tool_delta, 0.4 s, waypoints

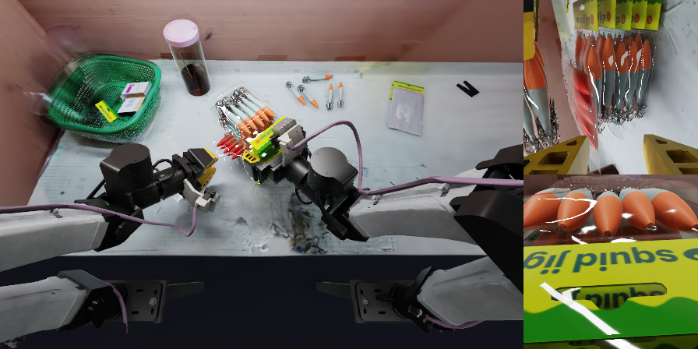R 7 425 274, -65 15 75, 75 0 66, 90. L -118 470 241, 69 41 60, -29 91 -29, 36. Camera 554, 0 91 42, 100 0 0

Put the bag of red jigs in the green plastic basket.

R498499499498500500487 L495479534503500502494
